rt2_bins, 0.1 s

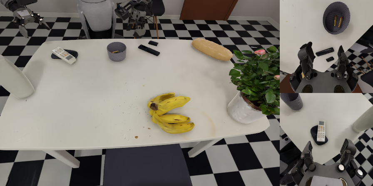R 244 -281 135, 62 48 -62, 65 -76 6, 99. L 325 166 137, 14 -26 -96, -93 -35 -4, 77. Camera 990 -12 541, -56 21 -80, 27 96 6

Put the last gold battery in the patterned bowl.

0 128 128 128 128 128 128 44 131 147 135 123 123 137 44
